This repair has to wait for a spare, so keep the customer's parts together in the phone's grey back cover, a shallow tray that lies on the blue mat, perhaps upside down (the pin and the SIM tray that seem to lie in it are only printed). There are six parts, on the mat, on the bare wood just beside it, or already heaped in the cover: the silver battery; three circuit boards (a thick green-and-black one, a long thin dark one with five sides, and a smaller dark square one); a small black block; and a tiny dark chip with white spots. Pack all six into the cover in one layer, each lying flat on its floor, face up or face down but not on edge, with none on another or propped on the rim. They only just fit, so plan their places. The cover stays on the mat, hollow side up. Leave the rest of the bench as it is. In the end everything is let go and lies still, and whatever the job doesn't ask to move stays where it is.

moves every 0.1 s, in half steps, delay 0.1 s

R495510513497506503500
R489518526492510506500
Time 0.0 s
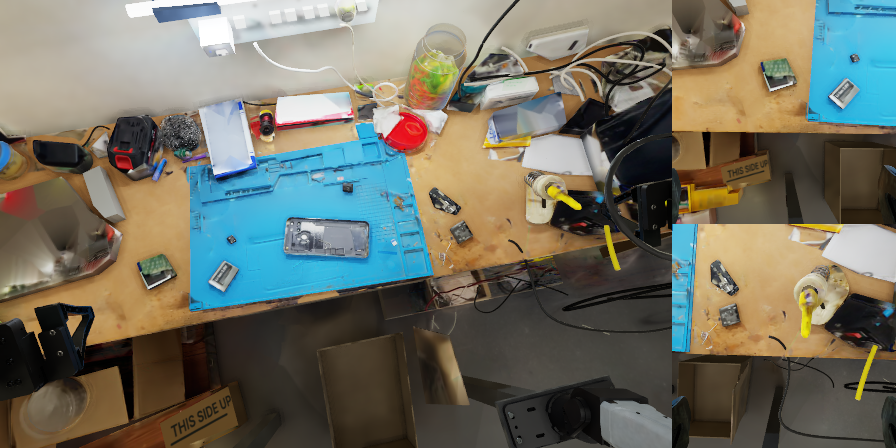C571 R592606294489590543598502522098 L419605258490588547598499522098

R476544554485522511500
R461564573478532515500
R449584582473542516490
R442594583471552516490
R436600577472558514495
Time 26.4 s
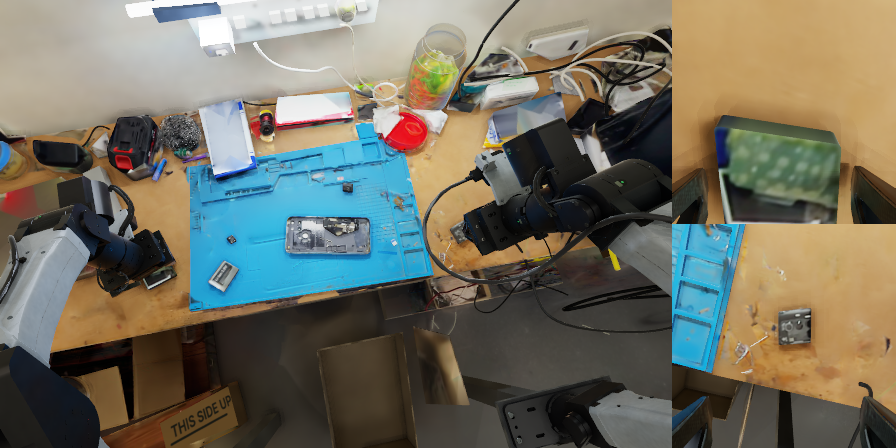C571 R561647301490597522591500542076 L412677286502600501584498555071

hold
hold
L500500500500500500476
L500500500500500500476
L500500500500500500489
L500500500500500500494
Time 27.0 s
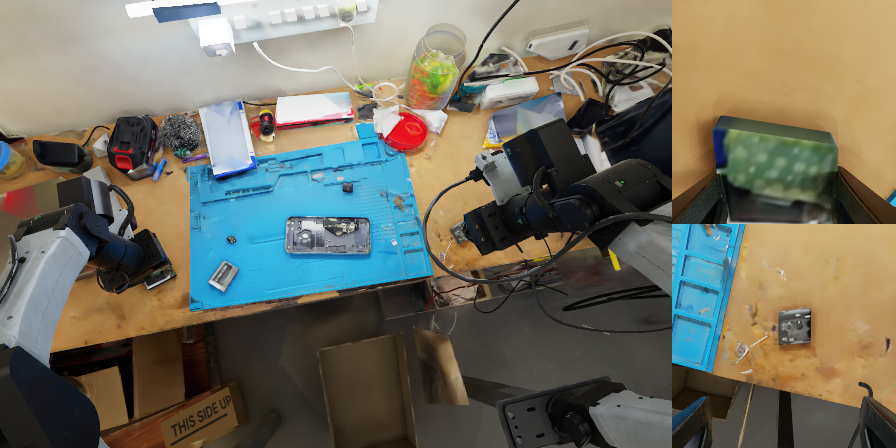C571 R561647301490597522591500542076 L412677286502600501584498555053

L500500500500500500494
L500500500500500500494
L500476506506500501504
L502454515511502505500
L528430538519508507500
L555412559525516506500
L591416572523524506500
L612432571518526502500
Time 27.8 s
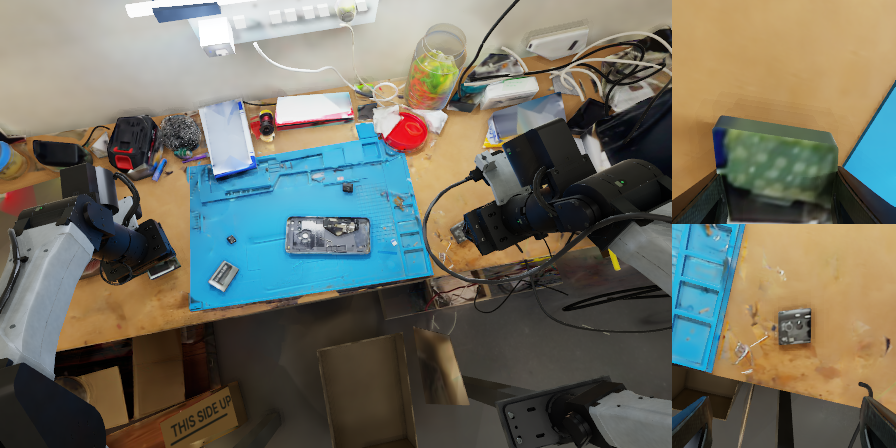C571 R561647301490597522591500542076 L420668293500600509588496547053

L627454560513528499500
L631470553509526498500
L636492540501526496500
L640510533497526497500
L639526520493524496500
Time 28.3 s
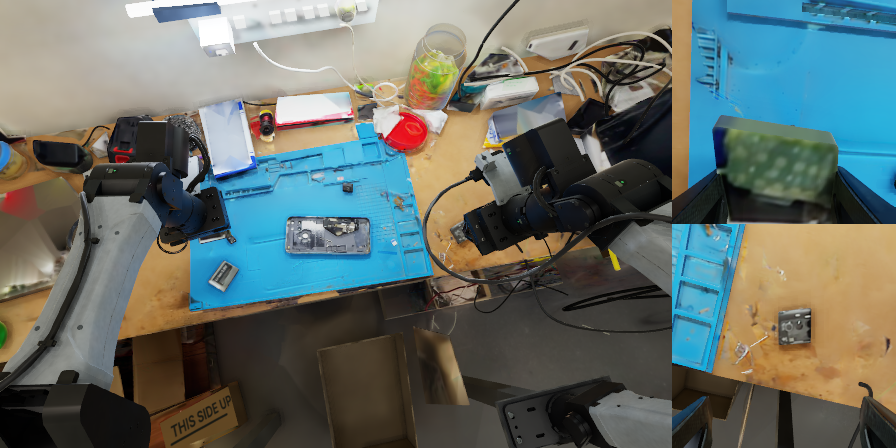C571 R561647301490597522591500542076 L449659305503599515597494524053

L639530512493524496500
L623534504490520498500
L612538499490518498500
L586548495488514499500
L566556490485510501500
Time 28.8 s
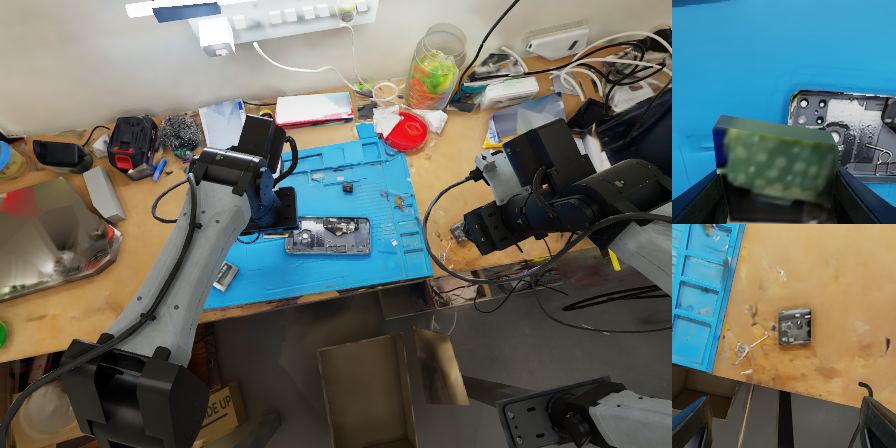C571 R561647301490597522591500542076 L476663306506599510600493506053

L535558490485504502500
L516558492487500503500
L503542495489498501500
L500528498494498500500
L502518500
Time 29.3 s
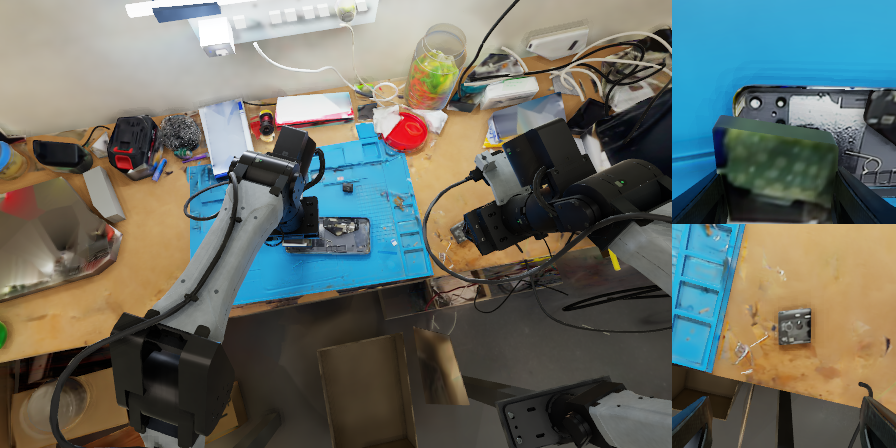C571 R561647301490597522591500542076 L480671304505600503600495504053

L502516500
L502516500
L502516500
L502514500
L502510500
hold
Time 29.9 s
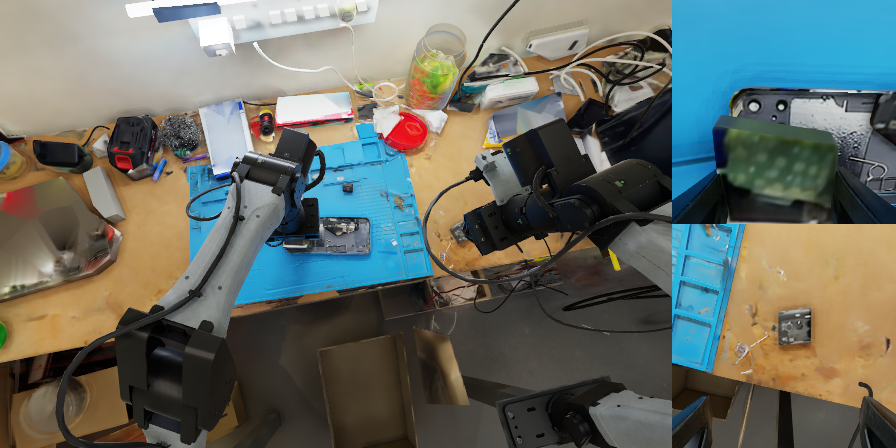C571 R561647301490597522591500542076 L480672304505600502600495504053

hold
hold
L508500502
L512500501
L517500498
L513504497
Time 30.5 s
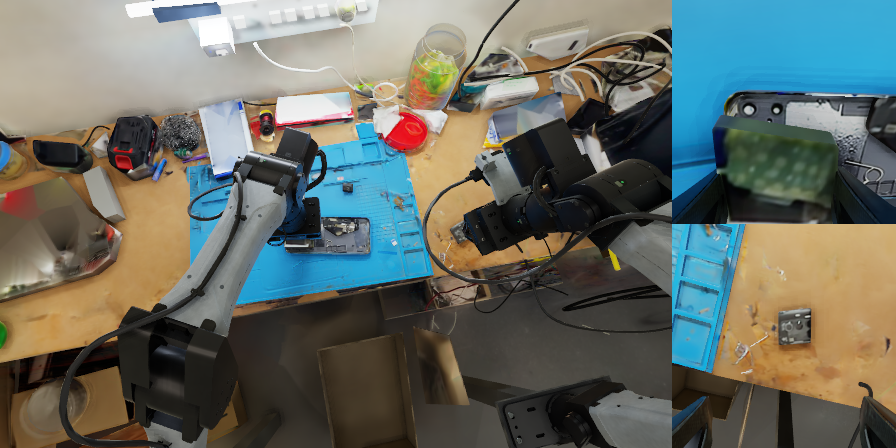C571 R561647301490597522591500542076 L481672304505600502600495505053

L507508498
L502512499498500501500
L500514498
L499512498
L499510498
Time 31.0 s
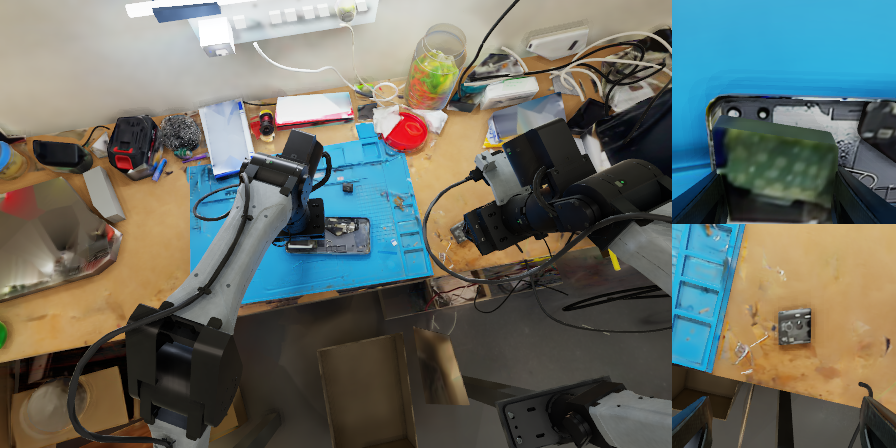C571 R561647301490597522591500542076 L482674304505600501600495505053

L500506498
L499506496
L499506496
L499506496
L499506496
L500506494
L500504494
L500504494
L498504493
L497504495
L497504495
L497504495
L497504495
L497502497
L499500498
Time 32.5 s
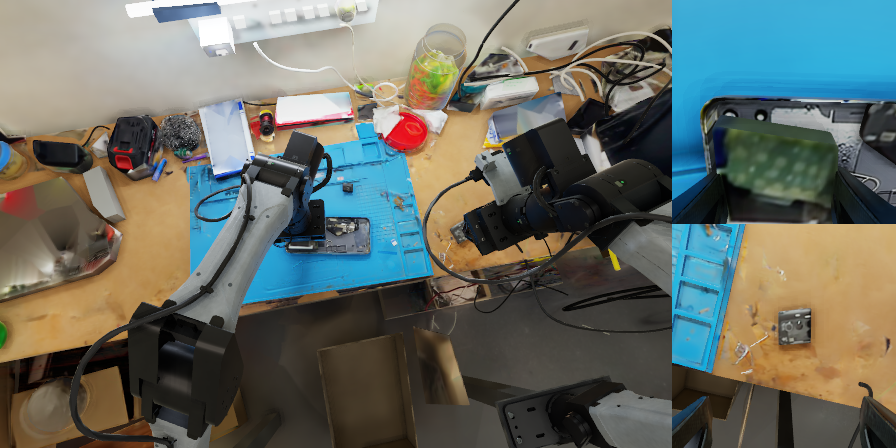C571 R561647301490597522591500542076 L482675304505600501600495505053

hold
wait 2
L496498501499500504500
L490498498
L490498500499500506500
L486498499498500508500
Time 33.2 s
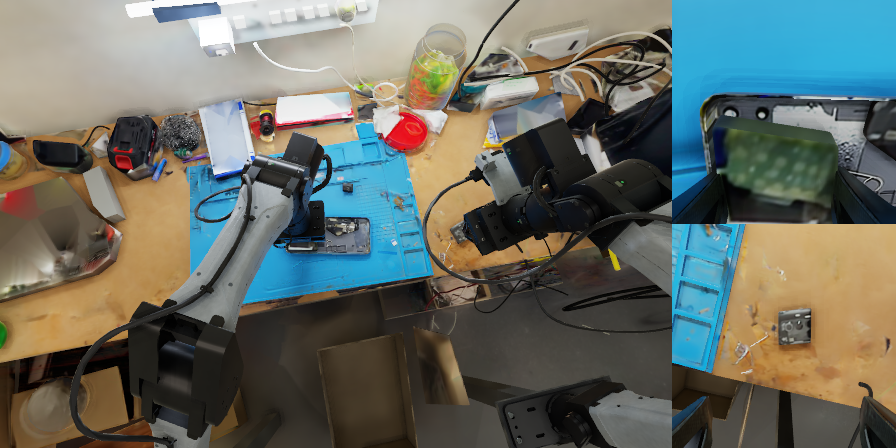C571 R561647301490597522591500542076 L482675303504600500600495505053

L487498501500500508500
L493496504502500507500
L495496505
L495496505
L495496503
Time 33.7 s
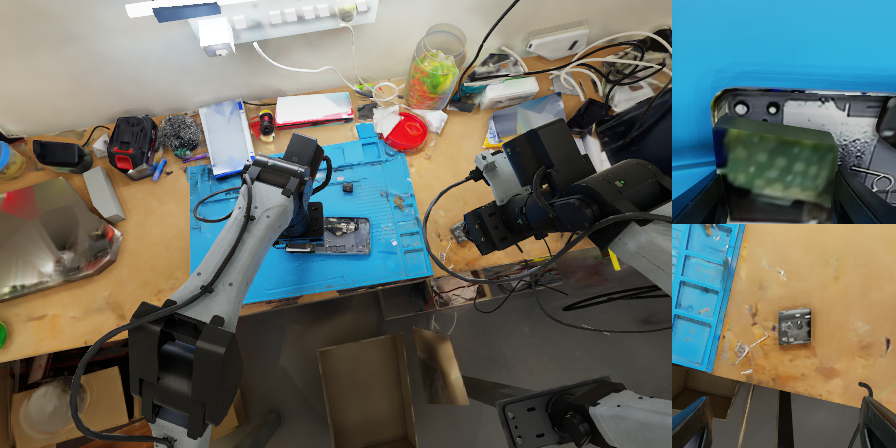C571 R561647301490597522591500542076 L481675303502600500600498505053

L497496503
L497496503
L499496504
L499496506
L500496506
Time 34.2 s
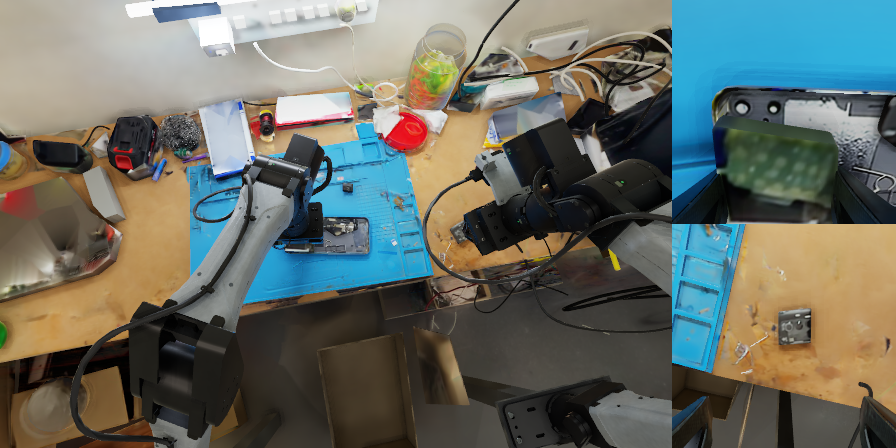C571 R561647301490597522591500542076 L480675303500600500600500505053

L500498506
L501500504
hold
hold
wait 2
L500500500500500498514
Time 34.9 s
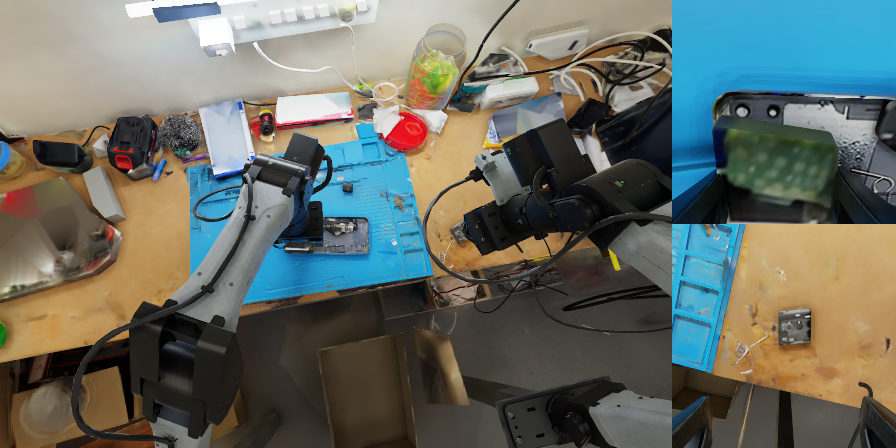C571 R561647301490597522591500542076 L480675303500600500600500505053

L500500500500500498506
hold
hold
hold
hold
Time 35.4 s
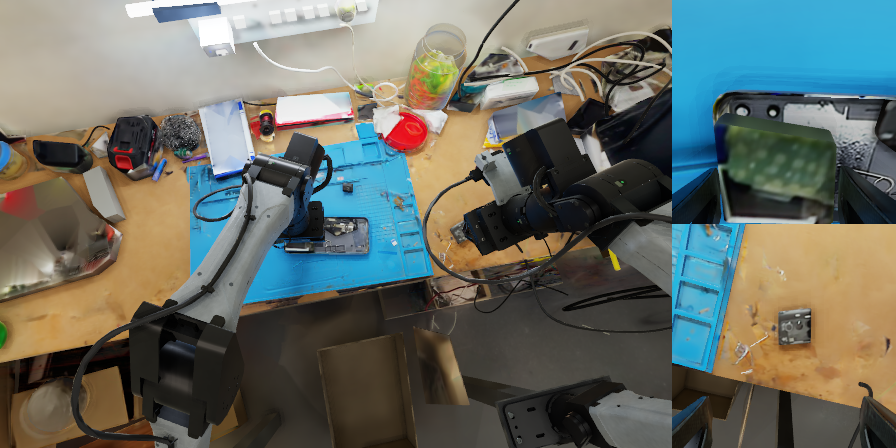C571 R561647301490597522591500542076 L481675303500600500600500505059

hold
L502490500
L502482500502502499500
L503472505505502497500
L502464507509502498500
L493448511512496495500
L483430512516490496500
L449424514518474494500
L412428515516456494500
L380452509510442494500
L368472500505434495500
L383492489501438496471
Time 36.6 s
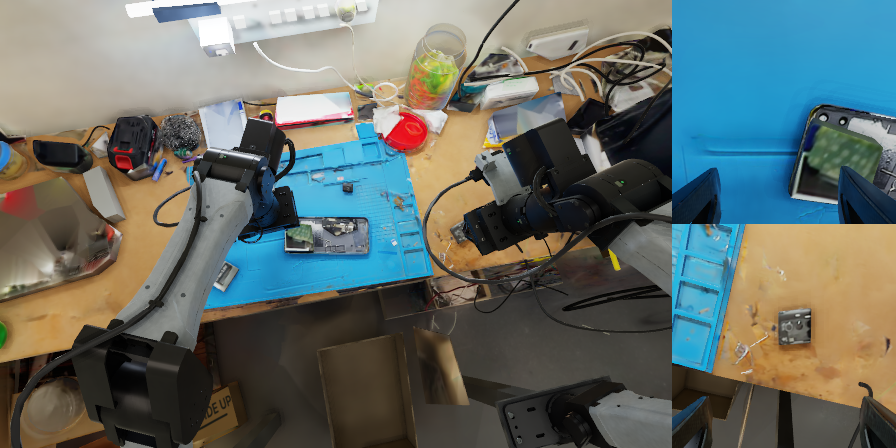C571 R561647301490597522591500542076 L463667306502600508595496531059

L397500483499442498471
L424510481496454499487
L441518479494464499500
L467520484494478499500
L483524485492486500500
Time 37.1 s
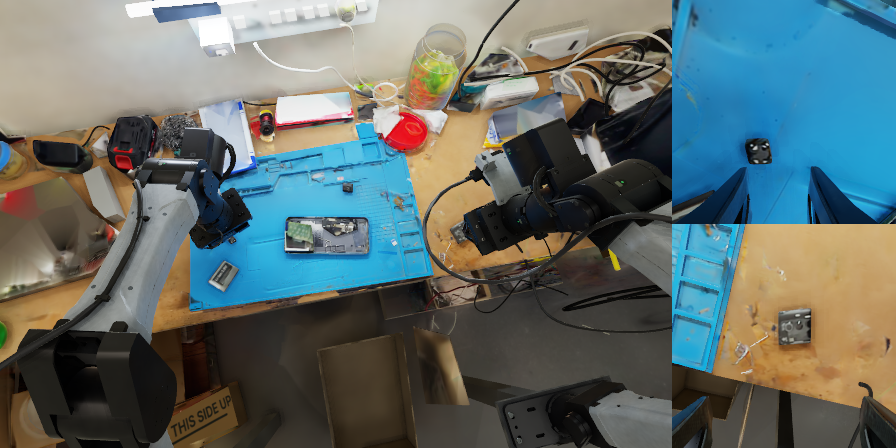C571 R561647301490597522591500542076 L448671303500600504582497557031

L492518490494492500500
L496516491496496501500
L496516491
L497516489
L497514489494498500500
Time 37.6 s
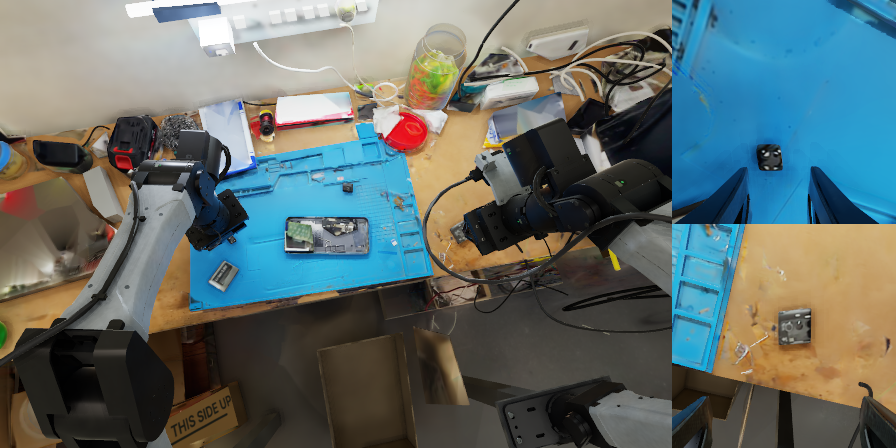C571 R561647301490597522591500542076 L447672303500600504581497558031

L497514489
L496512491
L496510491
L497506495
L497504497
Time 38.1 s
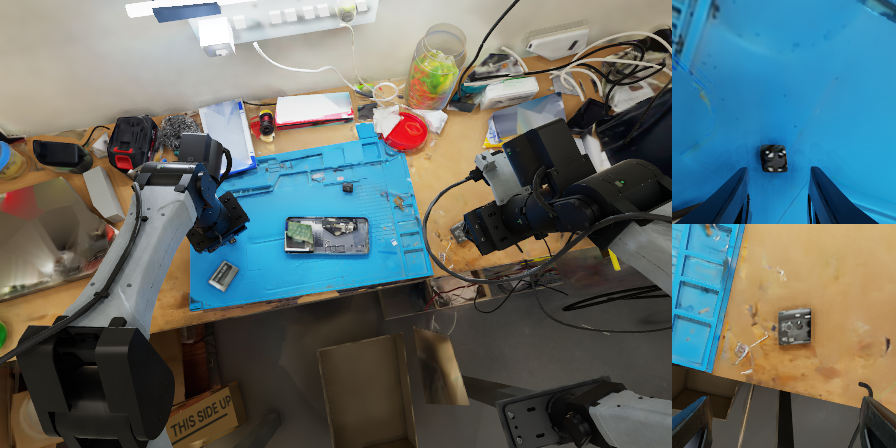C571 R561647301490597522591500542076 L447673302500600502581498559031

hold
hold
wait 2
L498500500500494500500
L498502500500490500500
L498506500500490500500
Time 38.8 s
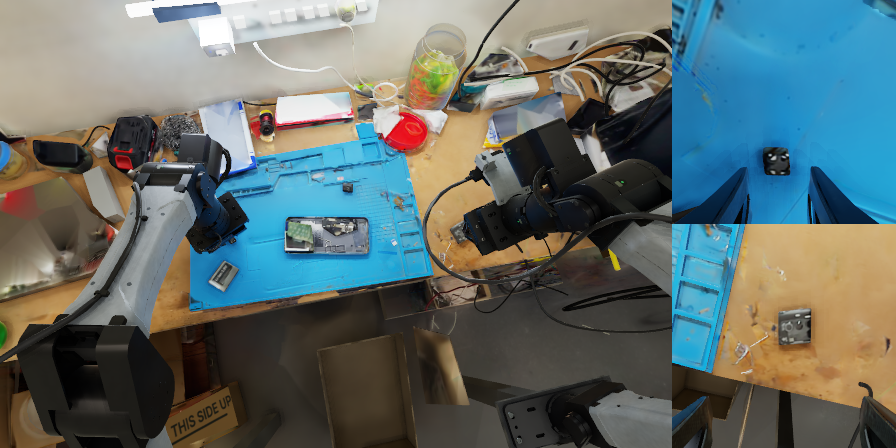C571 R561647301490597522591500542076 L447674302500600502580499560031

L498510500498490501500
L499514498498494501500
L500516500
L500514502498498501500
L499514504
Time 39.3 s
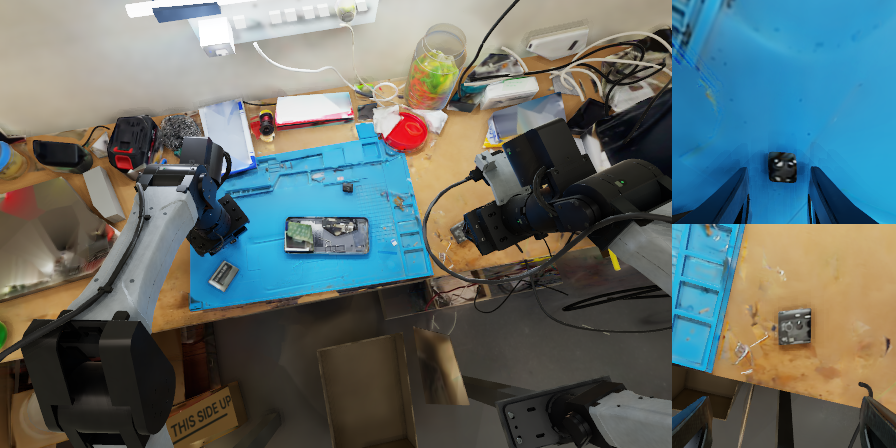C571 R561647301490597522591500542076 L447676301500600500577500564031

L499510506
L498500508
L500498508
L500498508
L498498508
L500498508
L500498508
L498498508
L498498508
L500498508
L500498508
L500498508
L498498508
L498500508504500501478
L498500508502500500478
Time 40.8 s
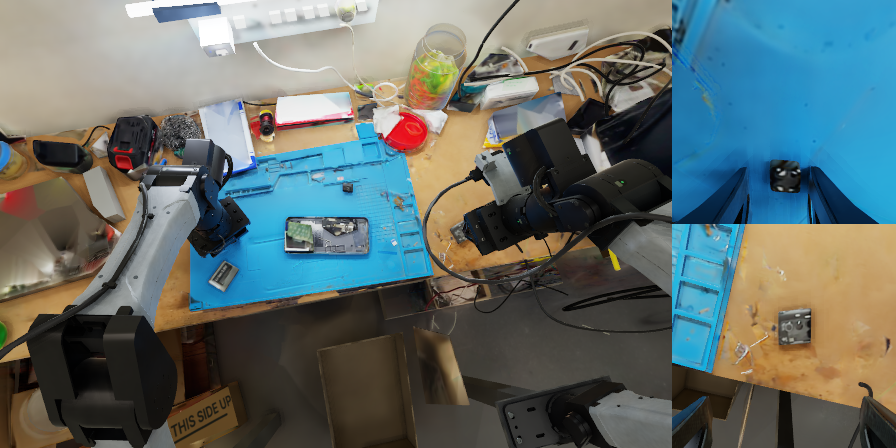C571 R561647301490597522591500542076 L447677301500600499577501564024

L500498502500500502491
hold
hold
hold
L502476507506502500504
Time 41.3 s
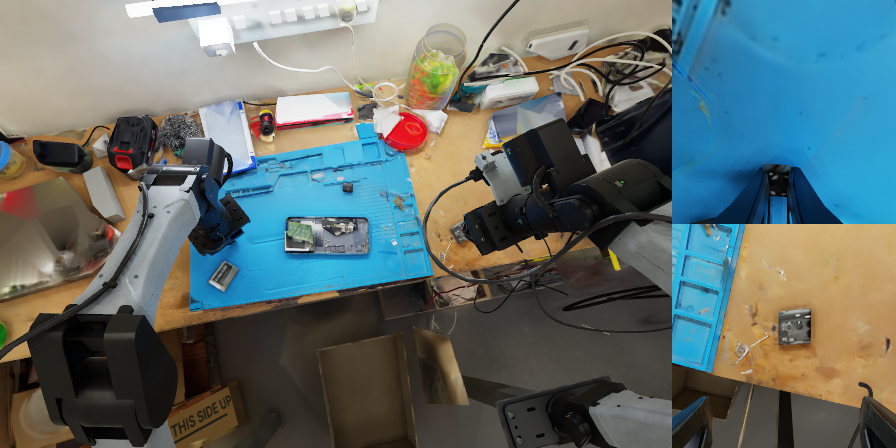C571 R561647301490597522591500542076 L447677302500600500577501564012

L503452513513504499500
L520432519518530500500
L536412528522554501500
L550406531522576501500
L564408532522592501500
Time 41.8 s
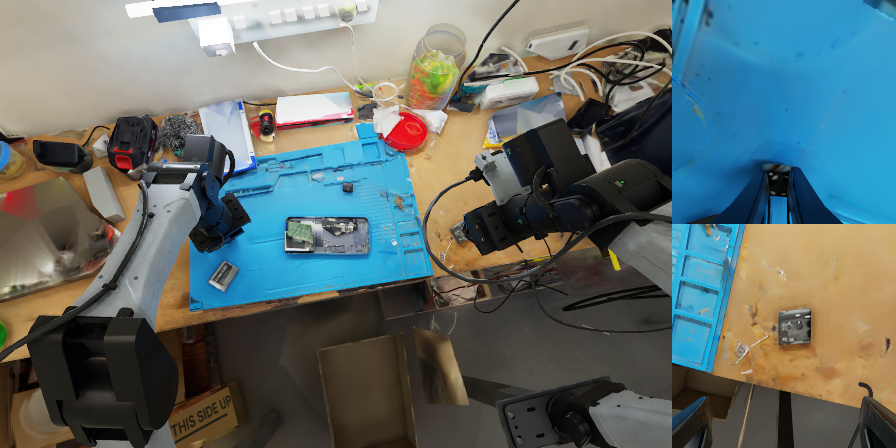C571 R561647301490597522591500542076 L449673304499600503586500550012

L568424525520598503500
L566436518516600504500
L566442514514602503500
L566446516512602503500
L567458513509604504500
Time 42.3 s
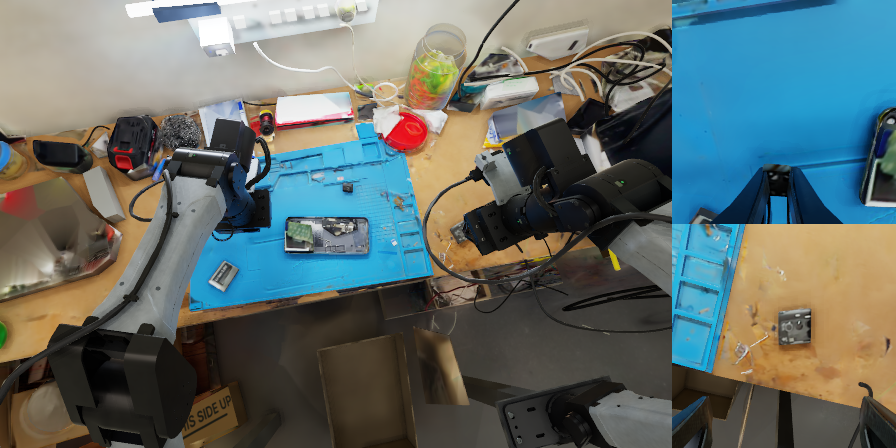C571 R561647301490597522591500542076 L461666307500600508600501494012

L570472509507604506500
L569490503502604507500
L568498498500604506500
L568498498500602506500
L569496497501602504500
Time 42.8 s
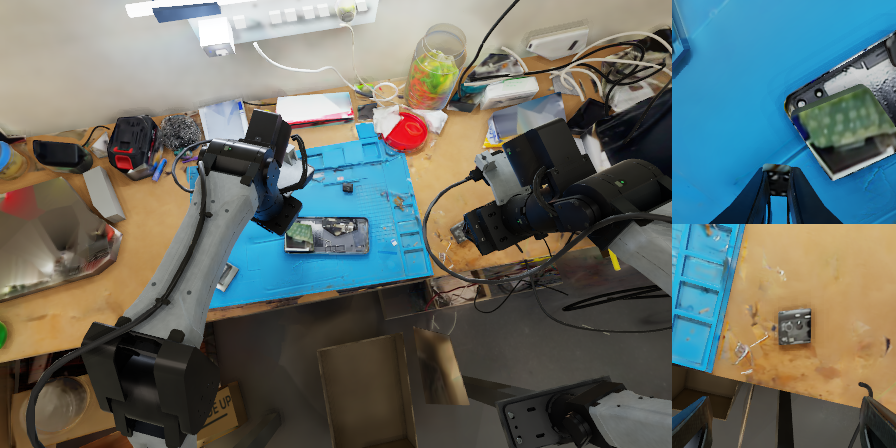C571 R561647301490597522591500542076 L472664309501600509581505442012

L569500495501602504500
L570504493499604504500
L565518489495598503500
L561528488493590502500
L540532487493564502500
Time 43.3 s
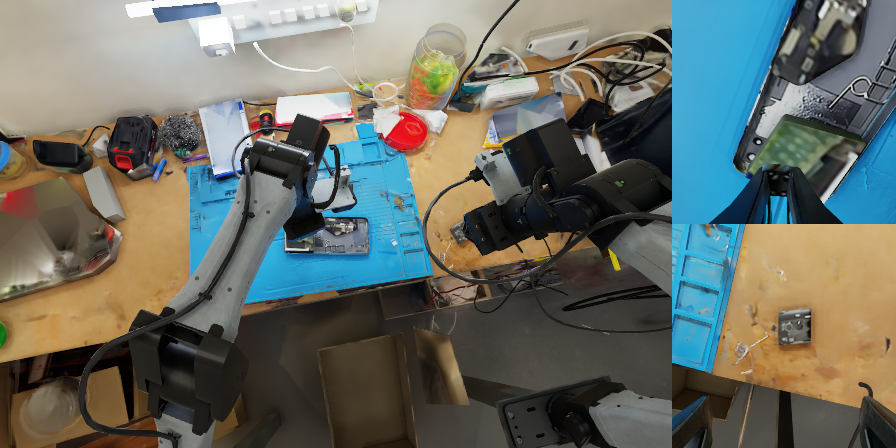C571 R561647301490597522591500542076 L484668308501600506535505406012

L525530490492540500500
L514514493496522499500
L511502499499514496500
L511492499501510496500
L511490497500508494500
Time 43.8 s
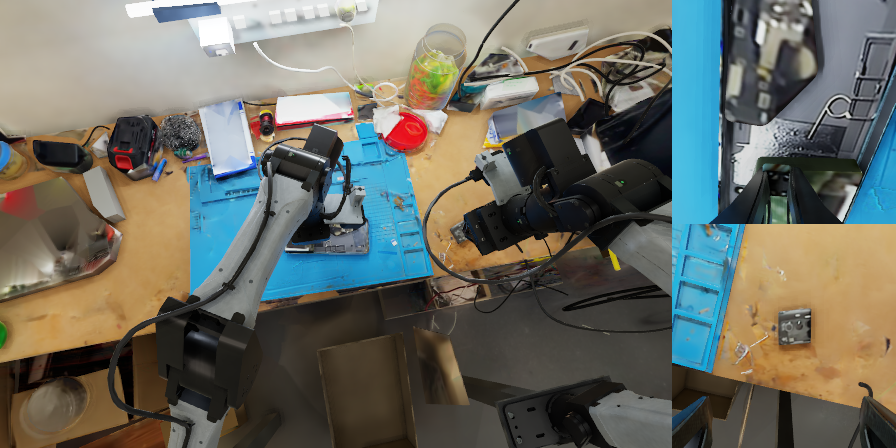C571 R561647301490597522591500542076 L487674307499600501515501401012

L511490497500506494500
L511490497500506494500
L511490497501504494500
L511490497501504494500
L509490496
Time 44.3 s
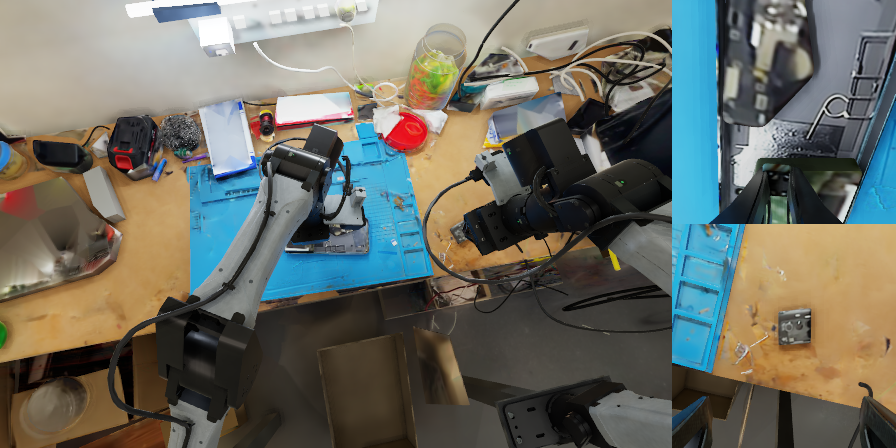C571 R561647301490597522591500542076 L487674307500600501513501401012

L507492498
L505492497
L502492499
L500490498
L500488500
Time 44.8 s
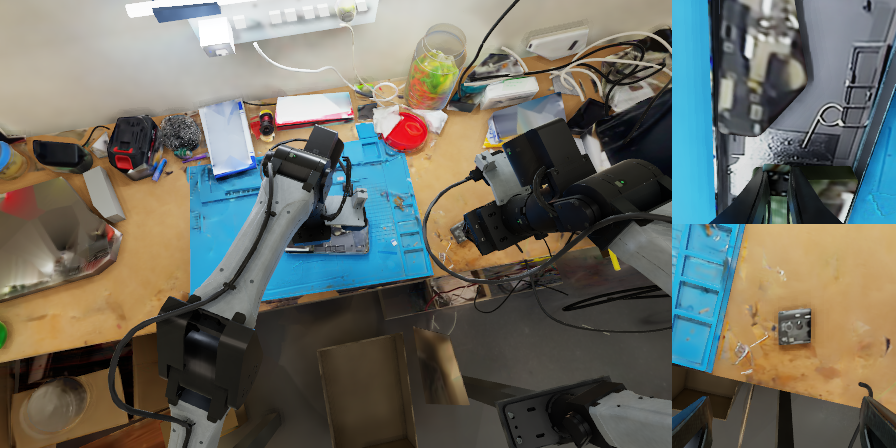C571 R561647301490597522591500542076 L488674306501600501512500401012

L500490500
L500494500
hold
hold
hold
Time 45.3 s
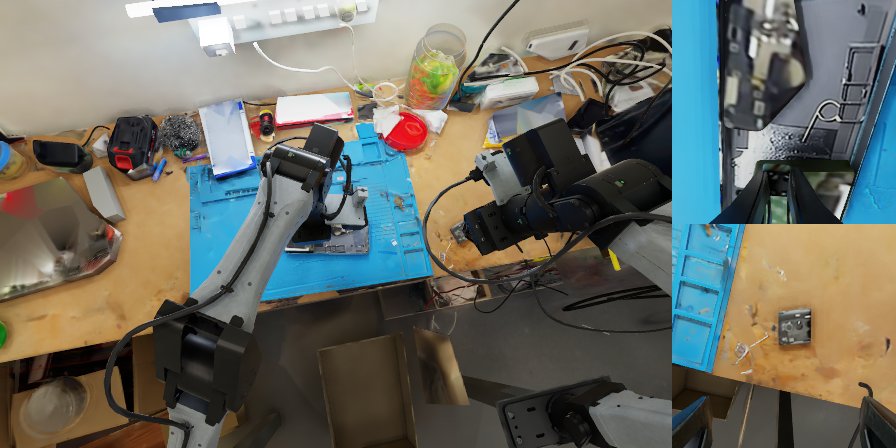C571 R561647301490597522591500542076 L488672306502600502512501401012

L507502498
L515502498
L513502499
L508508502498500501500
L500514506
L500514508
L500520508
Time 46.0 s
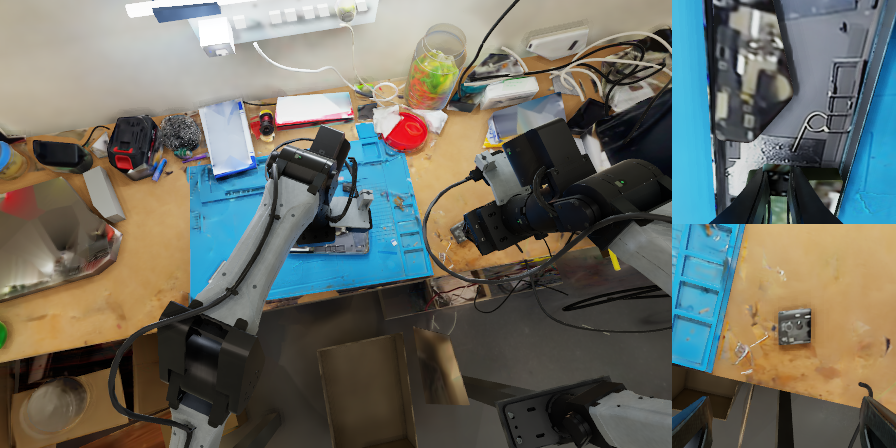C571 R561647301490597522591500542076 L490672305501600501510501400012

L499526506497496503500
L499530506
L499532506
L499532506
L499532506495498503500
L497532503495498503500
L497532503495498503500
L497532503495498503500
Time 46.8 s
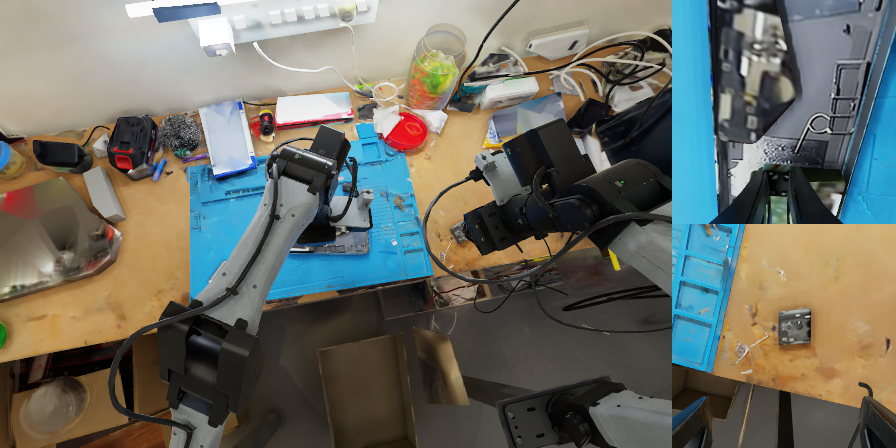C571 R561647301490597522591500542076 L490672306502600501510501401012

L499526506
L499514506
L499502506
L499496504
L497496503
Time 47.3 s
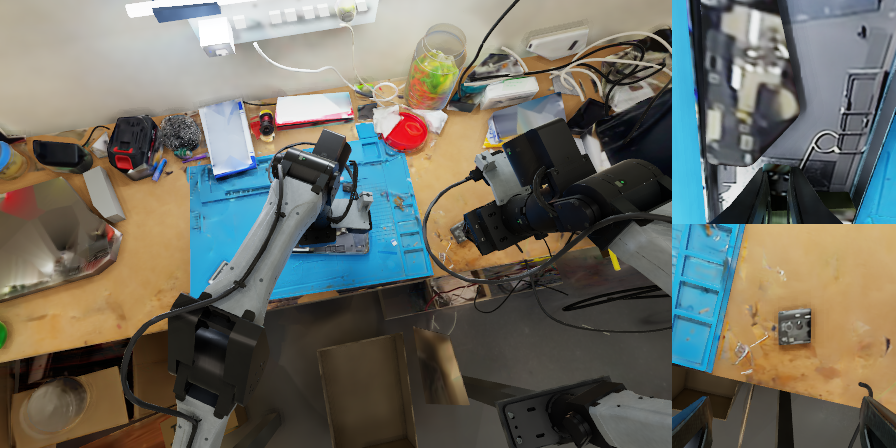C571 R561647301490597522591500542076 L491676306501600499511499401012

hold
hold
L497500503501496502500
L494500507503494503500
L494502509503494505500
L494502509503496505500
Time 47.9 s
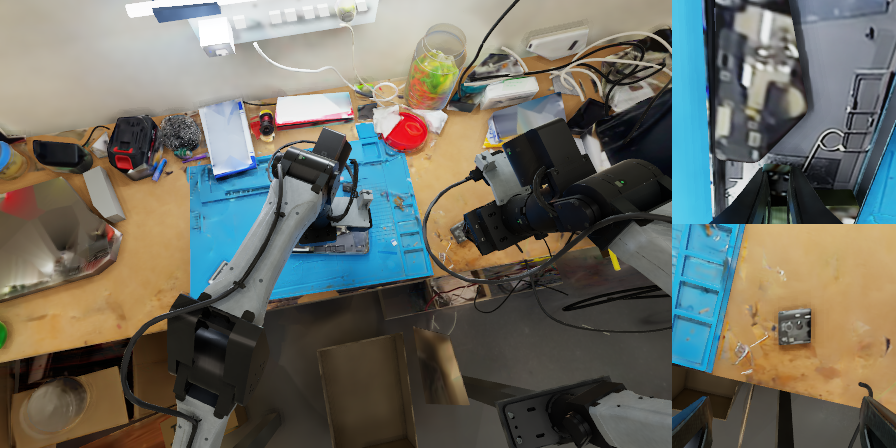C571 R561647301490597522591500542076 L490676307500600501513501401012

L496504507
L496504501
L496506499
L496506499
L496504499
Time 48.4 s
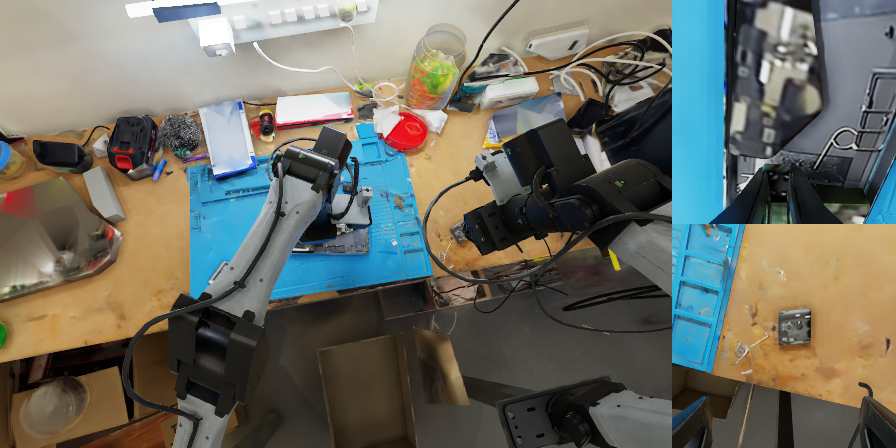C571 R561647301490597522591500542076 L490676308499600502514502401012

L499504498
L499504498
L500502500
hold
R498512508502500500500 L500502500500500500514
R497524514504498501500 L500500500502500500505
R497556522504498501474 L500488500502500499500
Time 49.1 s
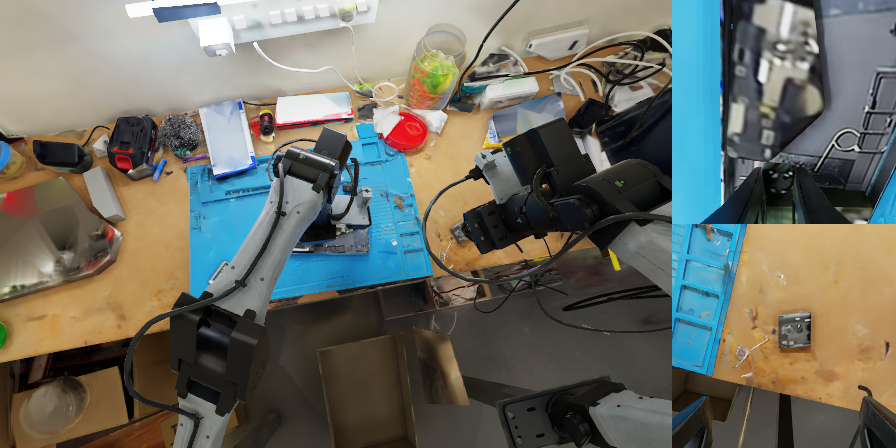C571 R560647303488596526591500542076 L490676308498600502514502401021

R501586521500498500474 L501476502505500497500
R506602516495496497488 L501466504507500498500
R508600508493496496500 L503454505509502496500
R508588500491496496500 L496436507514496493500
R508578492489496495500 L489416510518492492500
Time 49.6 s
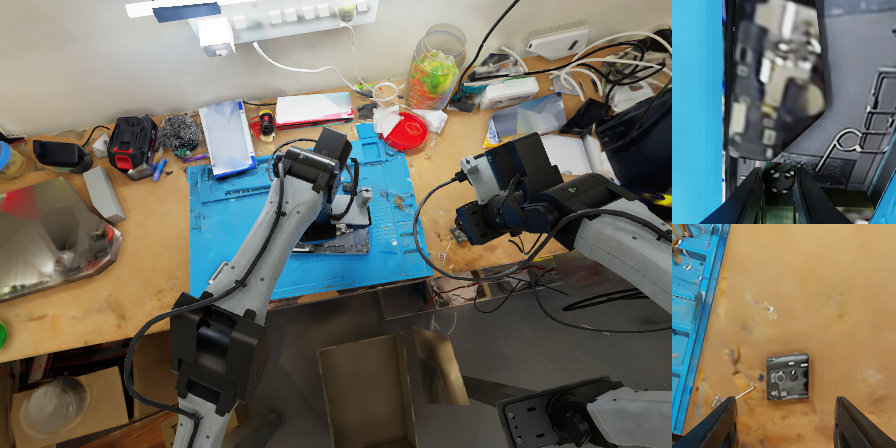C571 R560664308488596527591499542050 L490676308498600502514503401017

R507564487487496495500 L456400503519470490500
R506552485487496495500 L420400499517448490500
R503534488490498498500 L384410488513426489500
R502520490 L368420475511414488500
R502514492 L370428457510410486500
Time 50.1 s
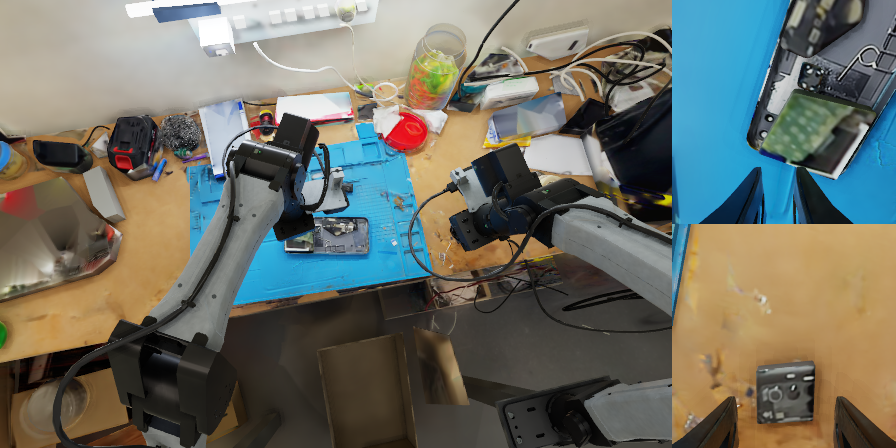C571 R561672307491597521590499543050 L474662307500599511545509411017

R502512492 L377432449510408486500
R502512492 L386438437512406484500
R502512492 L392442430512406484500
R501510494 L399448419513406483500
R501506496 L405450417516408483500
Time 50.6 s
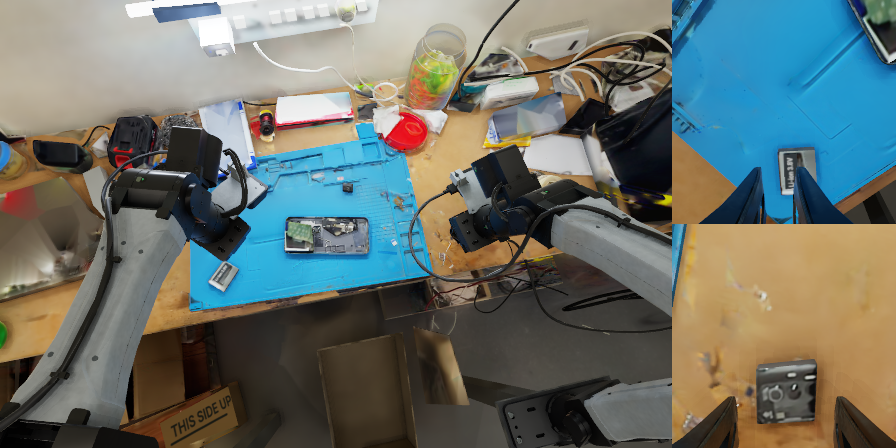C571 R561673306491597521590499544050 L450653297498599515585509448017

L420458414516414483500
L432462415516420483500
L447470423516430483500
L457478432516438485500
L475494451509456488500
